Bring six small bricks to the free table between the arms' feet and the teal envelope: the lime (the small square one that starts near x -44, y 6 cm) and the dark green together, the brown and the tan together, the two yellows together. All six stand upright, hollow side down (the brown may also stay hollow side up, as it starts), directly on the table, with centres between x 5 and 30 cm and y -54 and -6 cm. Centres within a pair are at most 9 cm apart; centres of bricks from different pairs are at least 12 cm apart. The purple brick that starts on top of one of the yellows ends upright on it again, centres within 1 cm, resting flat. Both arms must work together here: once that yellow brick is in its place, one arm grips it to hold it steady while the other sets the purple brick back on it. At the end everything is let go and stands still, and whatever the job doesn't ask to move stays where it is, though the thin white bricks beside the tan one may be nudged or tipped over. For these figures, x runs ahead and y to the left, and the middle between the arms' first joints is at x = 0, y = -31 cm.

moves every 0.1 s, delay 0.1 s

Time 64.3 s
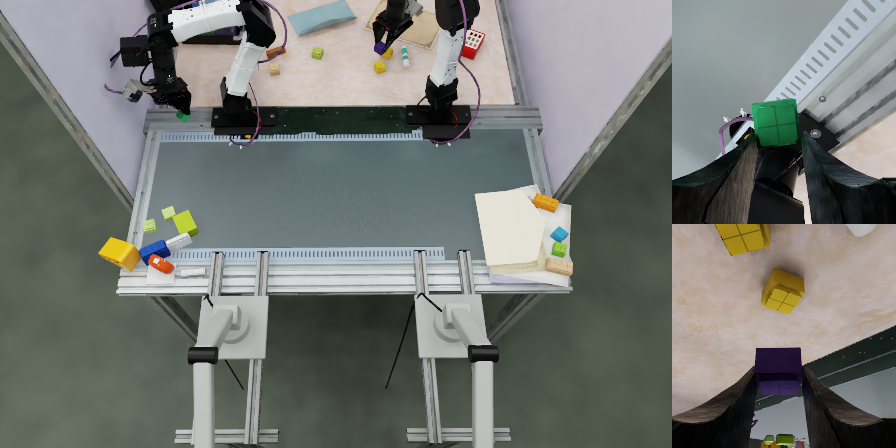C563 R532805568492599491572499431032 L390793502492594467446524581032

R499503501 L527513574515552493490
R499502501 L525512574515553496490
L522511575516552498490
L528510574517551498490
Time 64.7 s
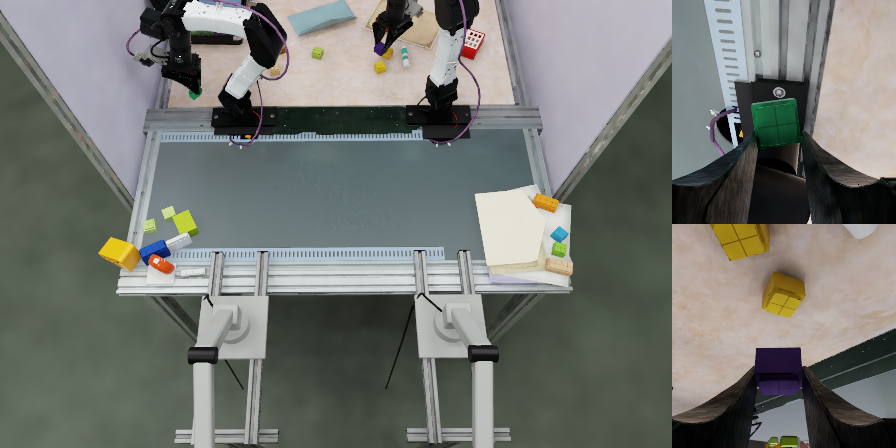C563 R532806568492599491571499429032 L399794523483597485502516599032

L533509574518549498490
L543510572517549497490
L550510572517549496490
L561508571518549496490
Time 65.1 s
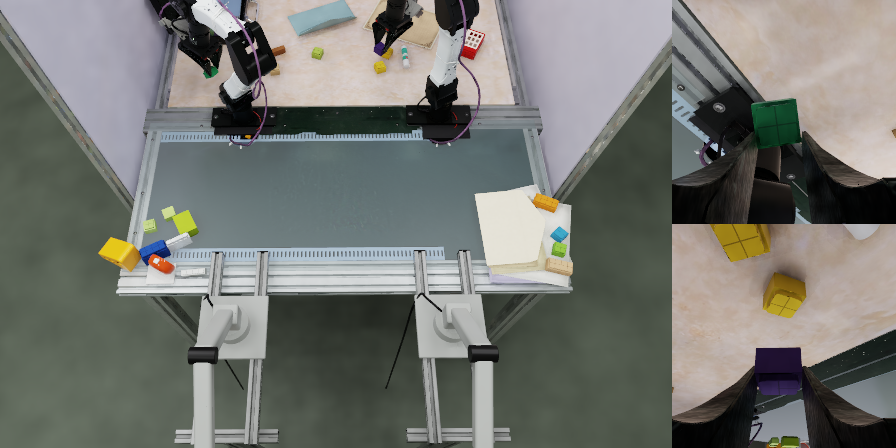C563 R532806568492599491570499429032 L410796541482598506557505582032

L568506570520547496490
L575502566522544498490
L578499563524540500490
L585494557527535499490
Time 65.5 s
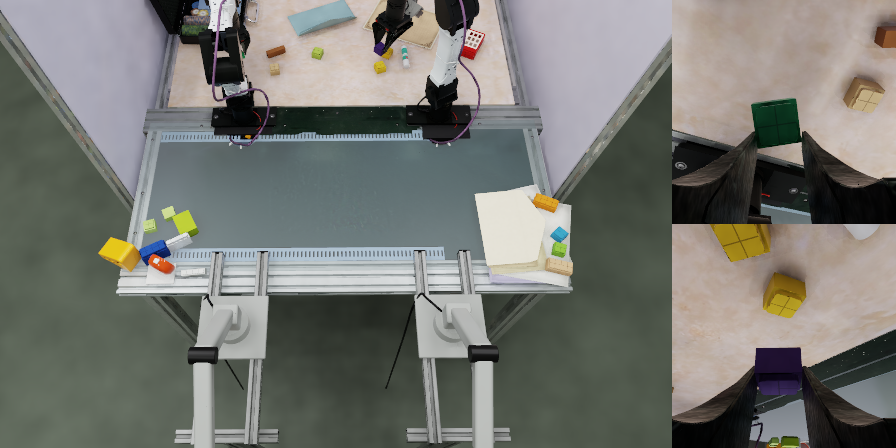C563 R532806568492599491570499429032 L430798556493596527592496538032

L589491553529530497490
L593488547530524494490
L595486543531519491490
L598487537530513488490
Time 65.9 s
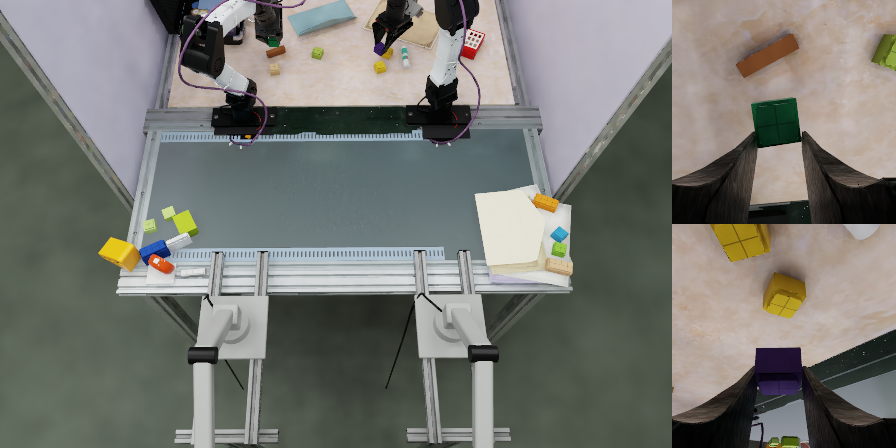C563 R532806568492599491570499429032 L456798566508588548600493496032

L599488532530509486490
L597496522526506486490
L595504513523504486490
L578517501516503489490
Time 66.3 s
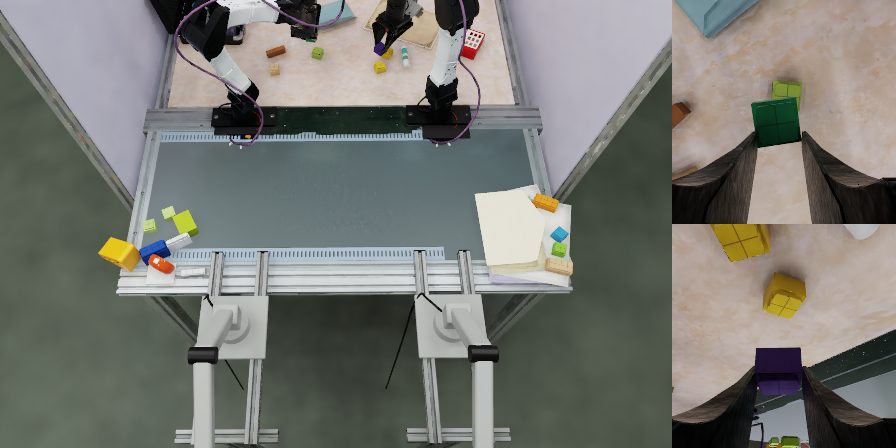C563 R532806568492599491570499429032 L480800570521576561597492477032

L563525493511503492490
L540530493505503496490
L526532495500503498490
L511527502498500499490
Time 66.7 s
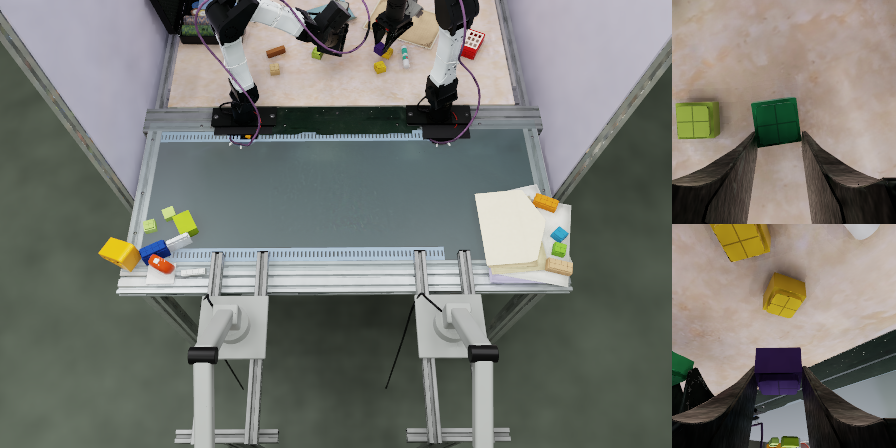C563 R532806568492599491570499429032 L501814565527572564594496466032

L502522506498498499490
L501511505499498497490
L502502505500498496490
L503499503501498495490
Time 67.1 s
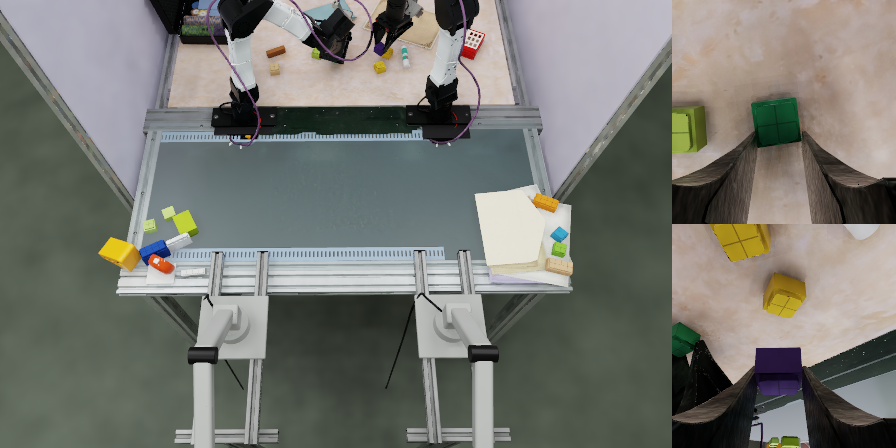C563 R532806568492599491570499429032 L501821566523574563594499466032

L503499501501499495490
L503499501501499495490
L503499501500499496490
L502498501500499496490
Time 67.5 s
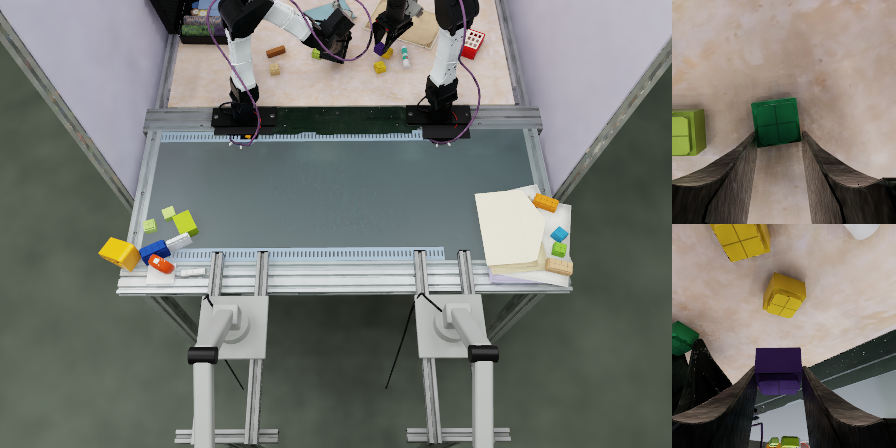C563 R532806568492599491570499429032 L502821567524574563594498467032

L501498500500499497490
L501498500
hold
hold
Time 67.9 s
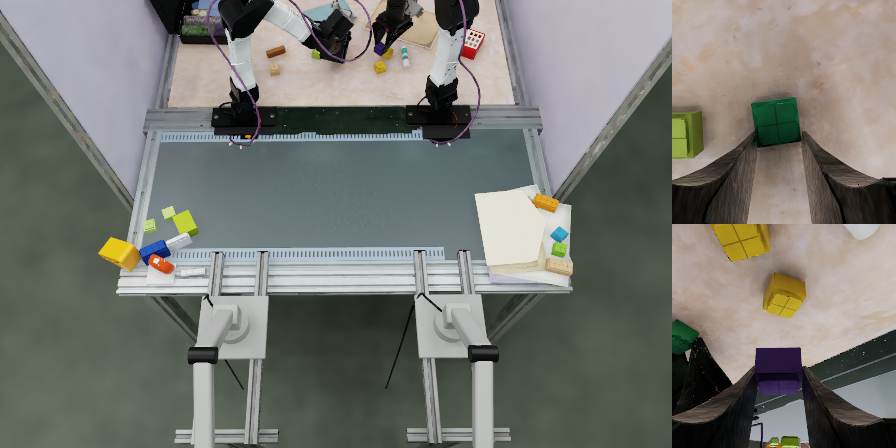C563 R532806568492599491570499429032 L502821567525573564594497467032

hold
hold
hold
hold
hold
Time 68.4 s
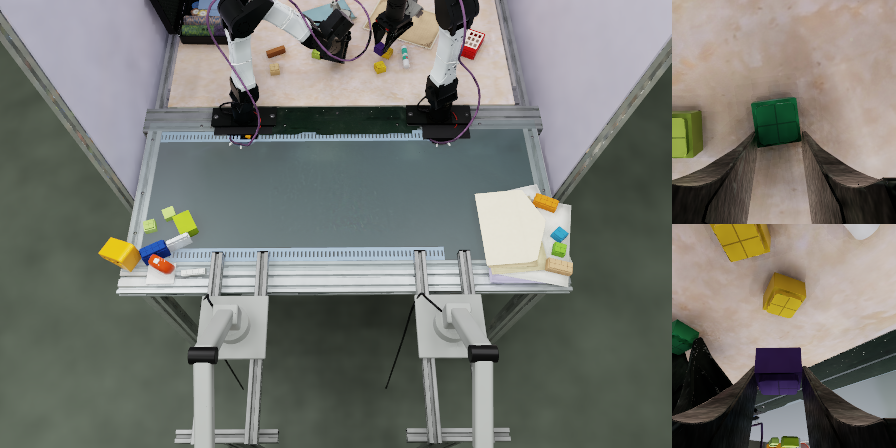C563 R532806568492599491570499429032 L502821567525573564595496468032

hold
hold
hold
hold
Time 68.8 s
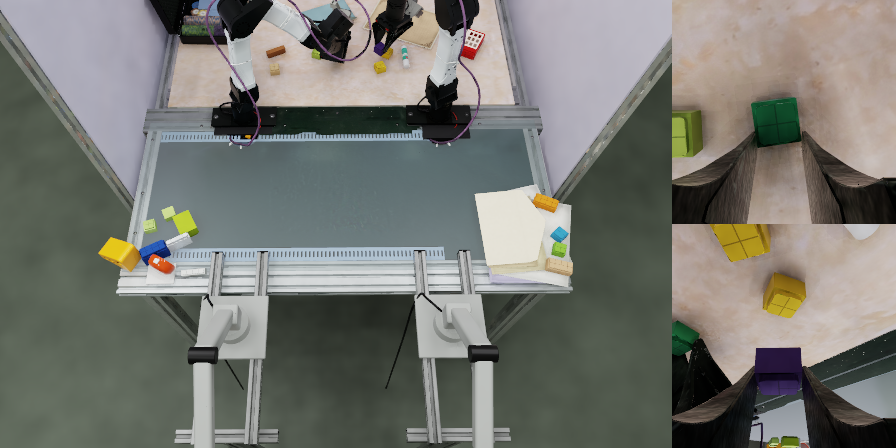C563 R532806568492599491570499429032 L502821567525573564594495468032

hold
hold
hold
L501500501500500500526
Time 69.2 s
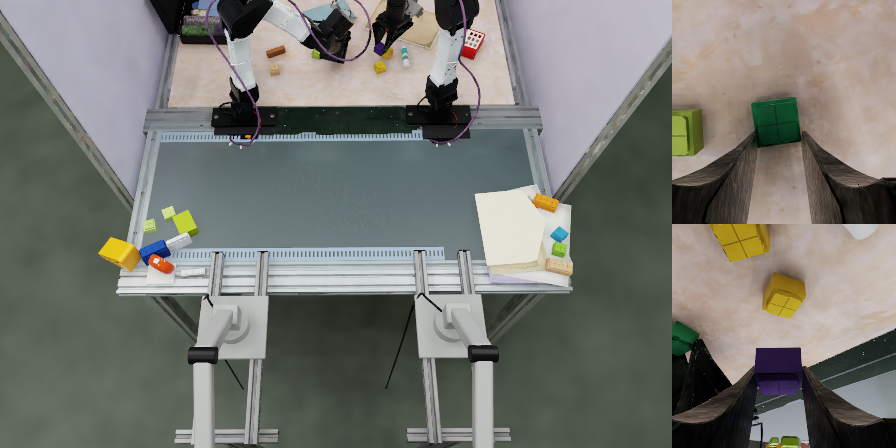C563 R532806568492599491570499429032 L502821567525573564595496468032

L501499501500500500526
L501499501500500500522
hold
hold
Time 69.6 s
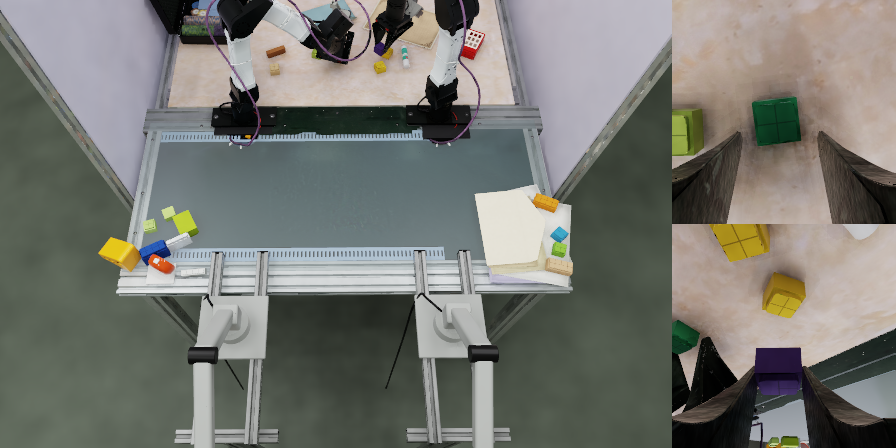C563 R532806568492599491570499429032 L502821567525573563595496468056

L501499501
hold
L502485500502500496500
L502470500505500492500
L507452500508503486500
L512442500510505481500
L524451494512514481500
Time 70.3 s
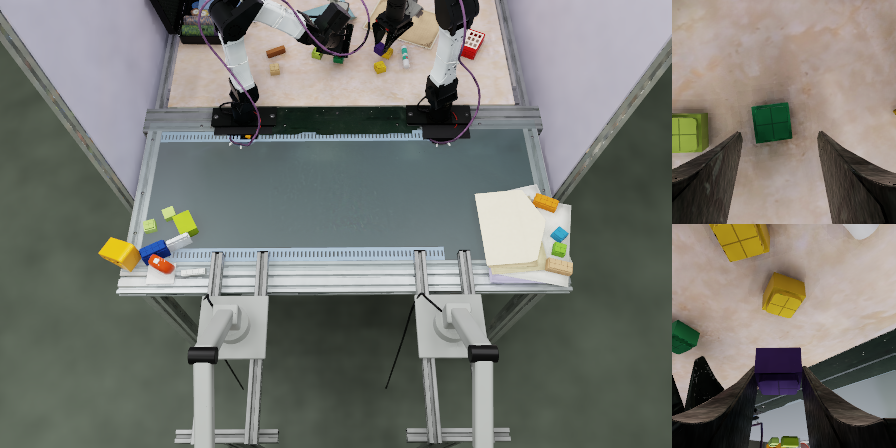C563 R532806568492599491570499429032 L503811567532567567594488467056

L536463490514522481500
L547484483518532485500
L554495479522539486500
L554497472528543486500
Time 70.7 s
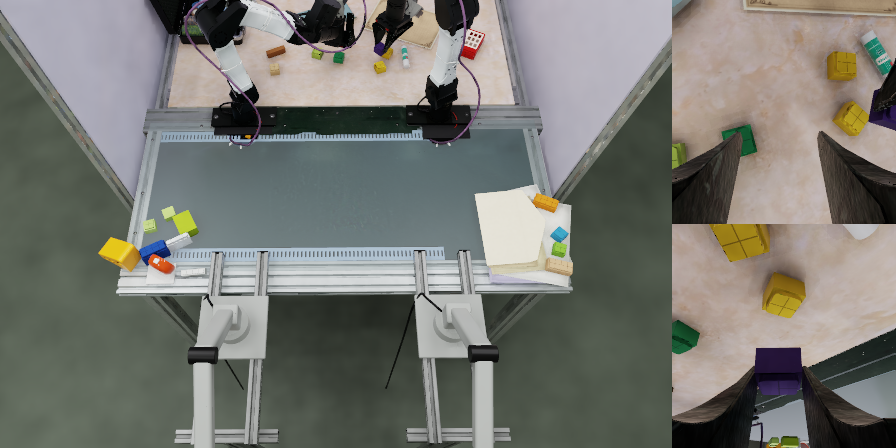C563 R532806568492599491570499429032 L509801566554551567584477451056

L551496468532545486500
L541495465533542487496
L534492464532538486500
L528496471526529488500
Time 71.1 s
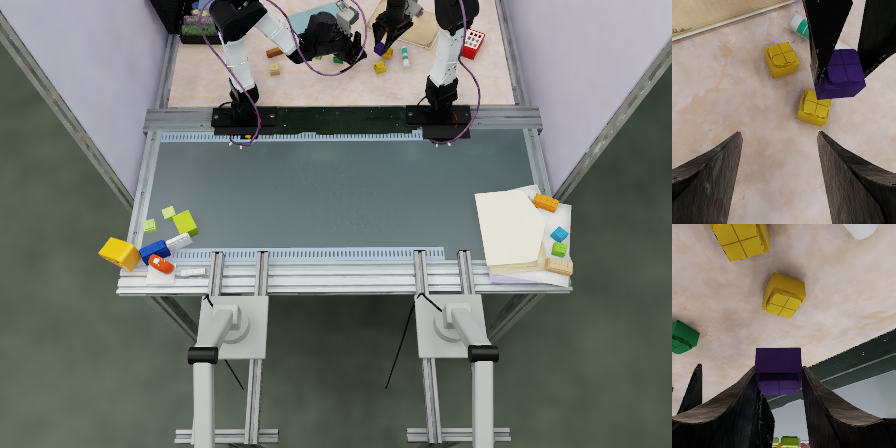C563 R532806568492599491570499429032 L518808559579534551558486420055

L523504477519521490500
L527509491513512493500
L531515501509506496500
L520514502505504498500
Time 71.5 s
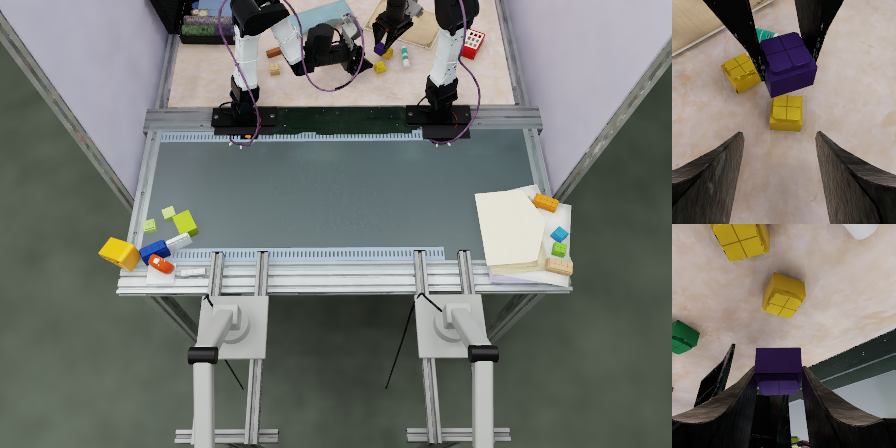C563 R532806568492599491570499429032 L523814556588525540542495409053

L510507502504503498500
L501498499504503497500
L501496496503503497500
L501499495503503498500
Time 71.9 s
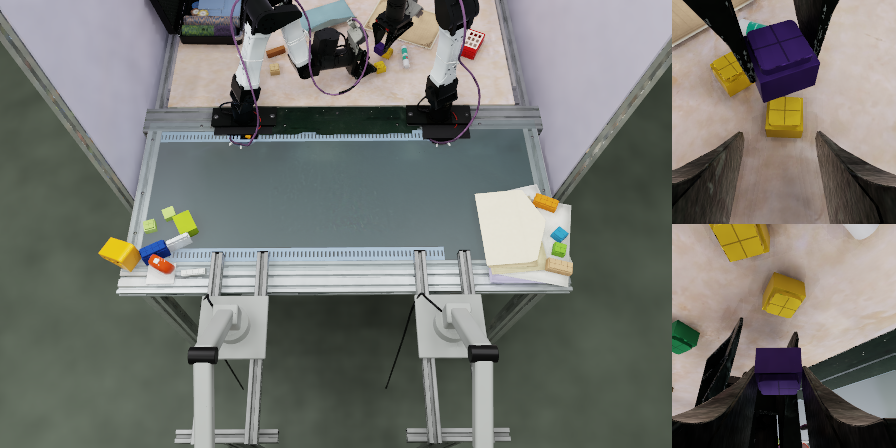C563 R532806568492599491570499429032 L526818557589525539541496409053

L500500496502503499500
L500501496502503499500
L500501496502503499500
L499502496
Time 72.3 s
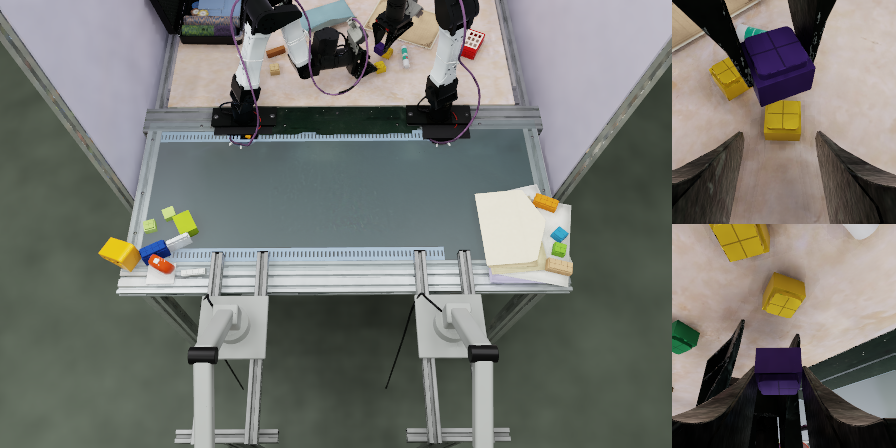C563 R532806568492599491570499429032 L526817556590523538540497408053

L499503497
L499503498
hold
hold
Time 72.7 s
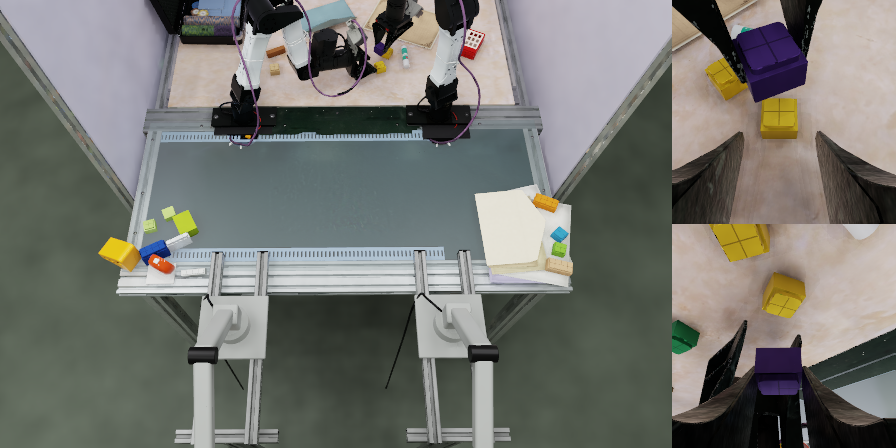C563 R532806568492599491570499429032 L526817556590522537538498408053

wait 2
L499502500
L508497504501500499500
L517492508502501497500
L521493511502501496500
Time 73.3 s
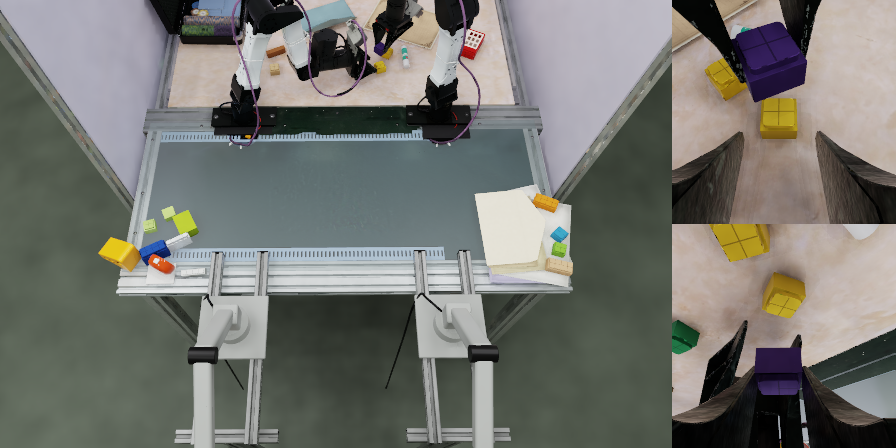C563 R532806568492599491570499429032 L526818556590523537538498408053

L525491513503501494500
L517498510502500495500
L510505507502500497500
L504510503500500499500
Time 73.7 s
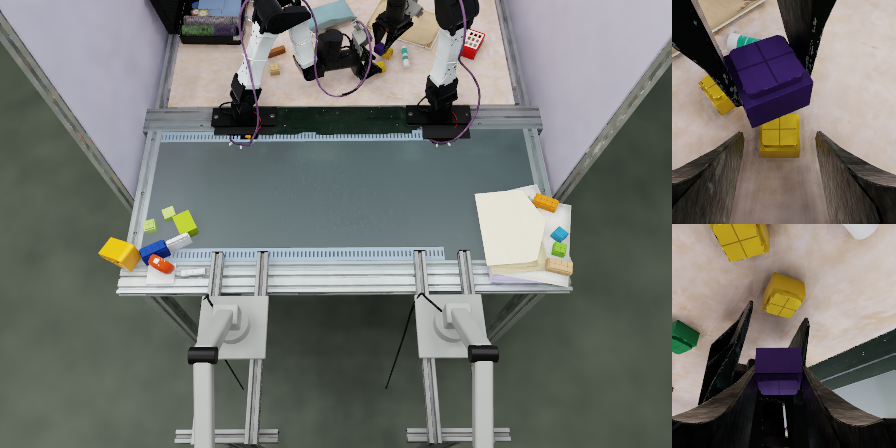C563 R532806568492599491570499429032 L531820558591521536537498407053

L500512501500500500500
L500507501
L499502501500499499500
hold
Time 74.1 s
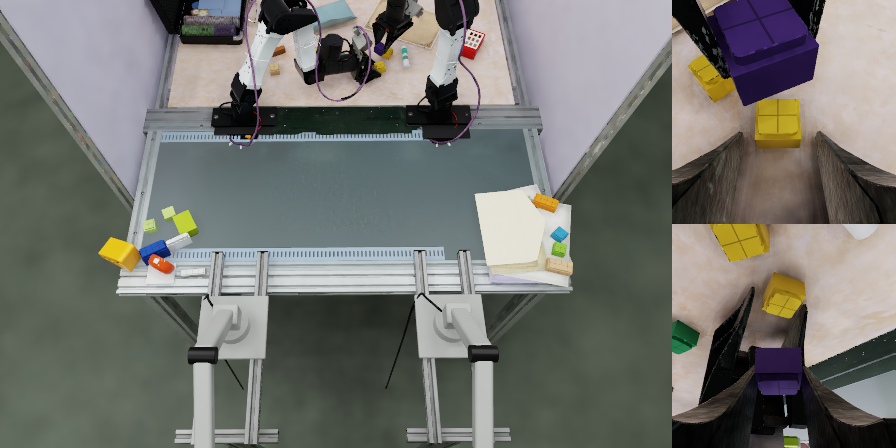C563 R532806568492599491570499429032 L530825557591522536537498407053

L499501501
L499501501
L499501501
L499501501
L499501501
L499501501
L499501501
hold
L499501501500500501467
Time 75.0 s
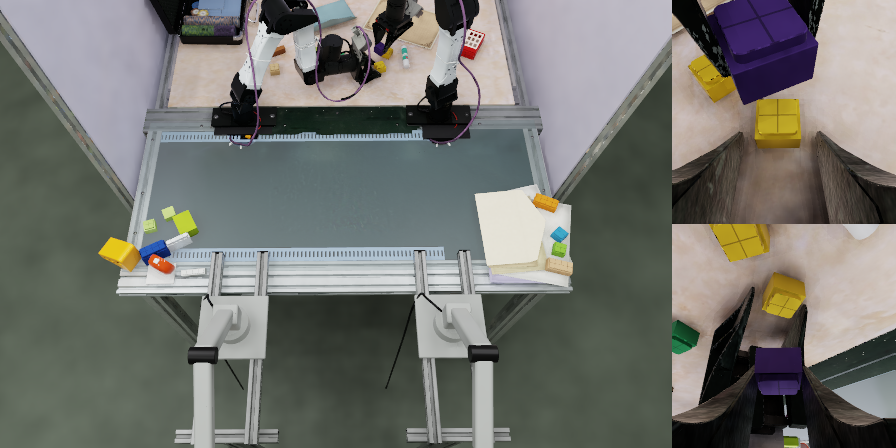C563 R532806568492599491571499429032 L530825557591522536537498407053

L499501500500500501467
L499501500500500501476
L499501501500500501490
L499501501500500501490
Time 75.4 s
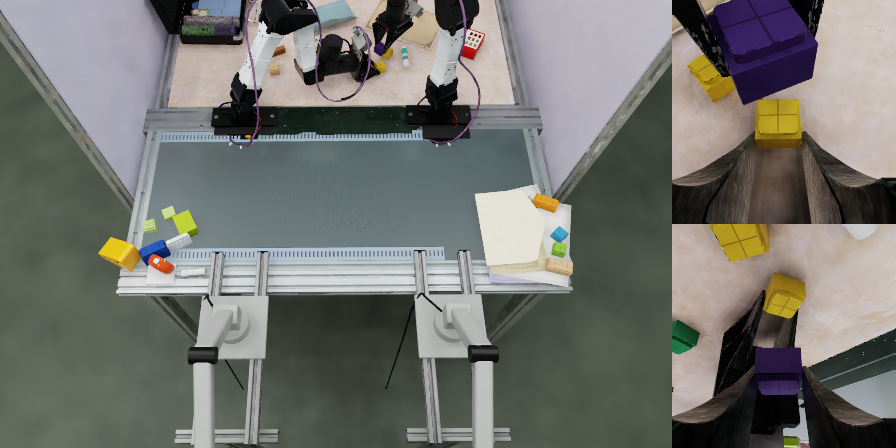C563 R532806568492599491571499429032 L530825557591522535537498407032

L499501501500500501490
R499504502502498501490
R498509504503496502490
R498516504504496502490
R498523504504497502490
R499526503503499502490
R499526504502502501490
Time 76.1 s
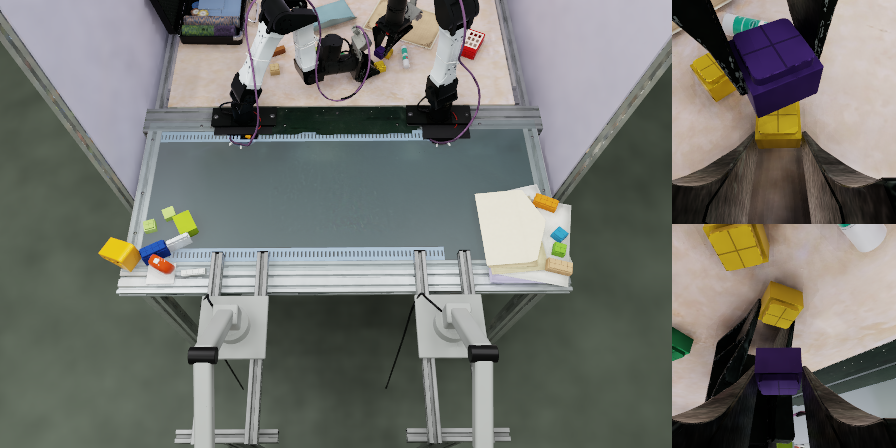C563 R532810567492599491573500431032 L530825558591522536537498407032

R498524504
R498521504501502501490
R499517502501501500490
R500514501500501500490
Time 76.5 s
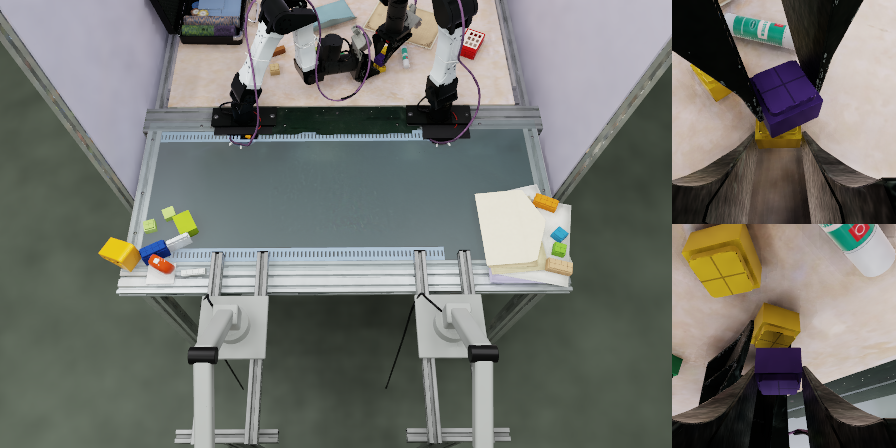C563 R532817567493599491573499431032 L530825558591522536537498407032

R499509502
R499507502
R499504502
R499503502
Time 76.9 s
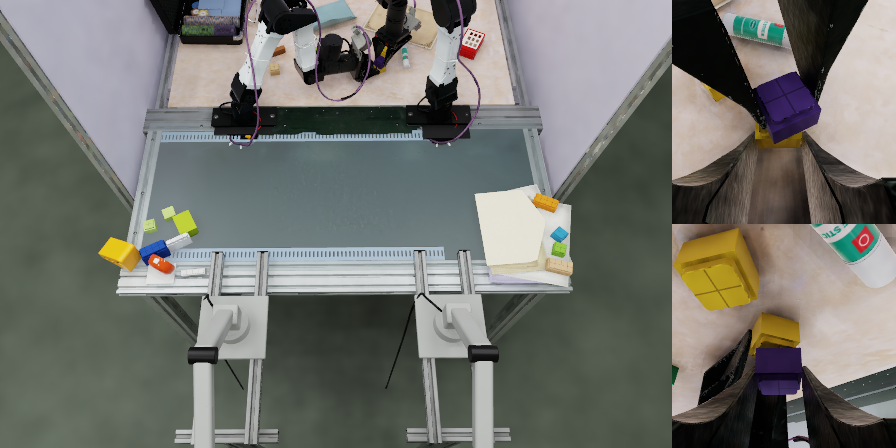C563 R532819566493599490573498432032 L530825558591522536537498407032

R500503502
R500503502
R500503501
R500502501
hold
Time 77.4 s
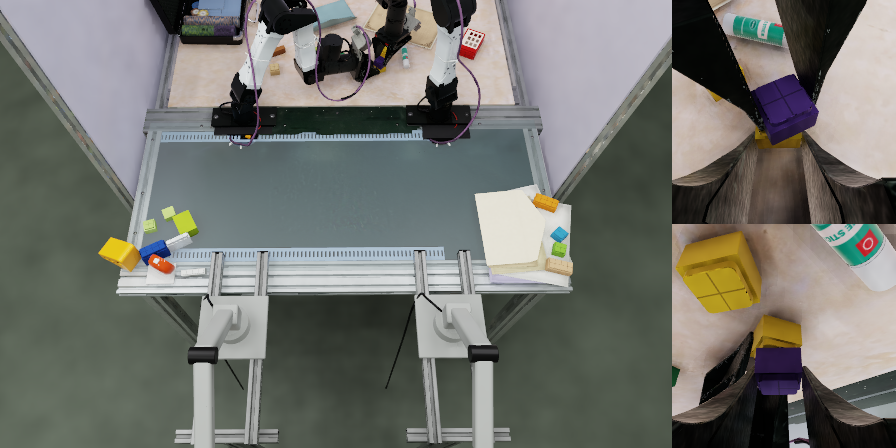C563 R532819567493599491573499431032 L530825558591522536537498407032

hold
hold
hold
hold
hold
R500501500
hold
hold
hold
hold
hold
hold
R500500500
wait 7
R500500501500500500537
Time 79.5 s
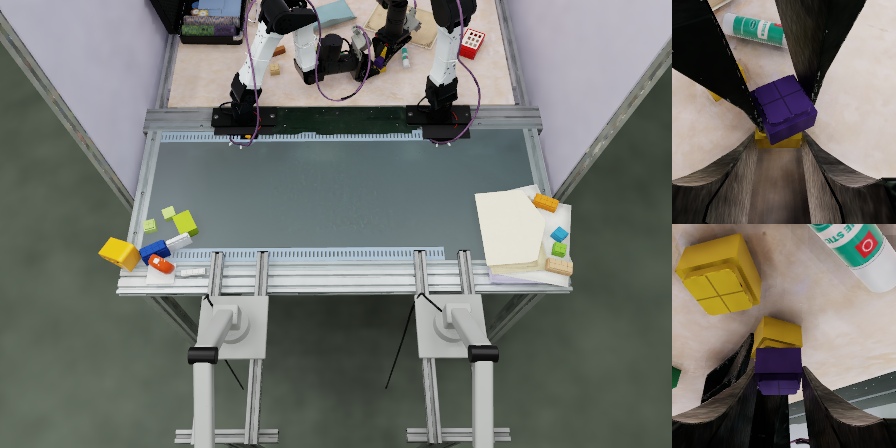C563 R532819567492599491572499431032 L530825558591522536537498407032

R500500501500500500537
R500500501500500500531
R500498500
R500497499
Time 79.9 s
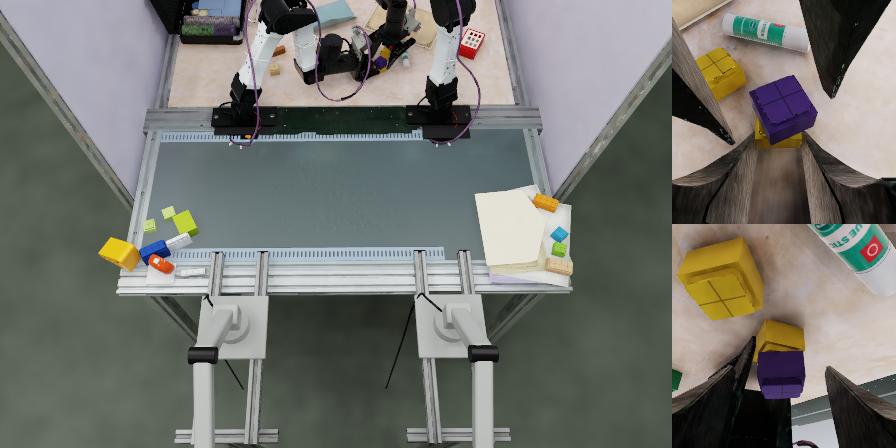C563 R532820567492599491572499431067 L530825558591522536537498407032

R500497499
R500497499
R501486499505500503500
R501475499509500505500
R507461491512498507500
R511451483513496507500
R520447478504494502500 L500501499499500500526
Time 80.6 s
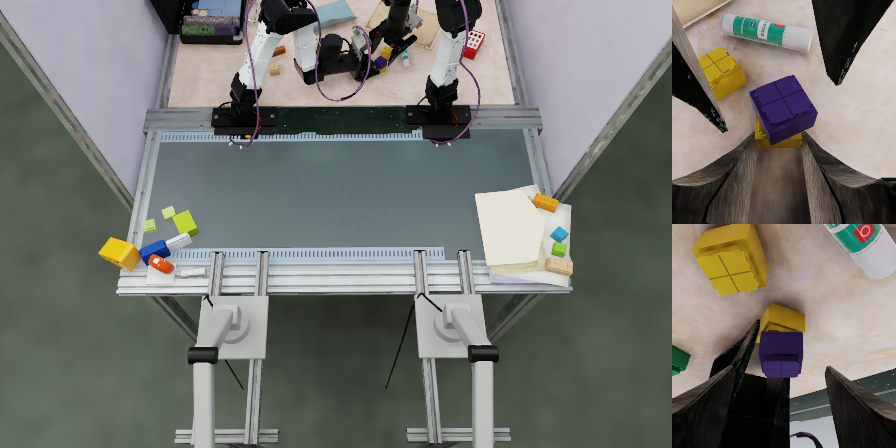C563 R532813567488599499572508431067 L530825558591522536537498407032

R528447476494493496500 L500501499499500500526
R529452491487494492500 L500501500499500500522
R526453505485496492500 L501501498
R520464514487497494500 L493494495
